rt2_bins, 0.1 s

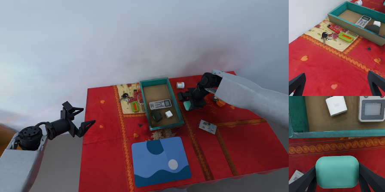R 518 -231 94, -1 24 -97, 100 5 0, 56. L 478 278 188, 55 -67 -50, -77 -63 1, 89. Base. Head -8 56. Camera 171 53 775, 54 -7 -84, -13 -99 -1

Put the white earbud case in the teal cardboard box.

0 140 135 127 127 128 127 135 128 128 128 128 128 128 2 128 128 128 128 128
